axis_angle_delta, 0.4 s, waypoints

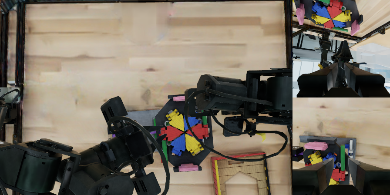R 27 -139 221, -1 26 -97, 6 -96 -26, 25. L -39 -11 322, 32 -76 -57, 91 41 -3, 13. Camera 3 -4 870, 5 3 -100, 0 -100 -3

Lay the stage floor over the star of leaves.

right position: 0.0 0.0 0.0; gripper: 2.6
left position: 0.3 1.7 1.7; rotation: -0.80 0.34 0.49 0.5; gripper: 1.2
